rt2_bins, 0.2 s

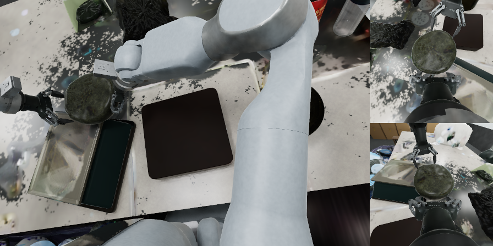R 516 145 179, 19 61 -76, 97 -22 7, 102. L 515 321 179, 14 -30 -94, -97 -21 -7, 102. Camera 105 -226 867, 34 18 -92, -16 -96 -24

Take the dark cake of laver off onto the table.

0 142 112 127 128 128 129 0 142 111 127 127 129 127 0
